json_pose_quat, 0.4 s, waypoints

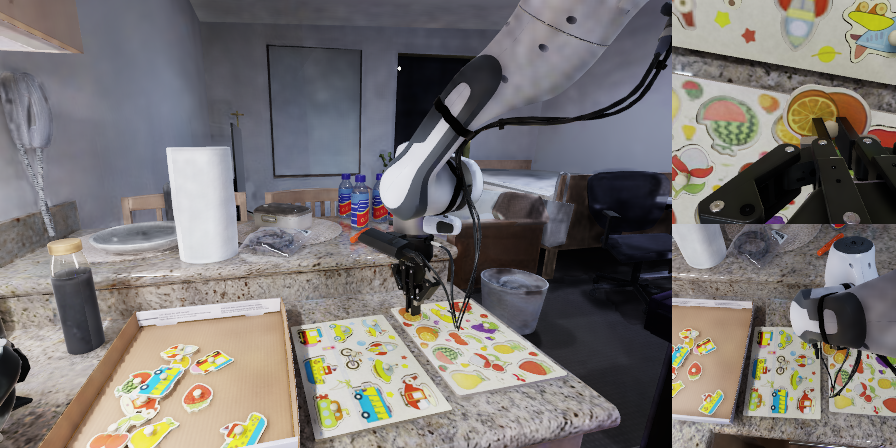R 506 -9 67, -3 -2 -100, 100 -1 -3, 12. Camera 10 421 413, 87 -43 -25, -44 -90 0
{"arm": {"position": [0.506, -0.009, 0.067], "rotation": [0.004, -0.711, -0.703, 0.015], "gripper": 0.012}}

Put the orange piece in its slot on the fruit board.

{"arm": {"position": [0.489, -0.047, 0.031], "rotation": [-0.004, -0.800, -0.600, 0.014], "gripper": 0.000}}
